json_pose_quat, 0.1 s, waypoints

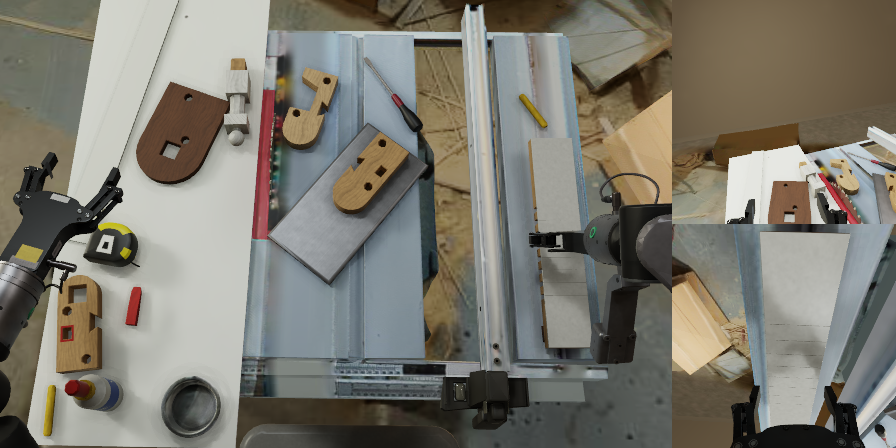R 448 -284 58, 34 -3 -94, -2 100 -4, 70. L 468 330 223, 94 -24 -25, -25 -97 -2, 70. Camera 172 32 909, 33 0 -95, 1 -100 0
{"right": {"position": [0.448, -0.284, 0.058], "rotation": [0.173, -0.012, 0.985, -0.016], "gripper": 0.070}, "left": {"position": [0.468, 0.330, 0.223], "rotation": [0.067, 0.782, -0.107, 0.611], "gripper": 0.070}}

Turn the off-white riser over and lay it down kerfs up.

{"right": {"position": [0.454, -0.283, 0.033], "rotation": [0.170, -0.010, 0.985, -0.015]}}
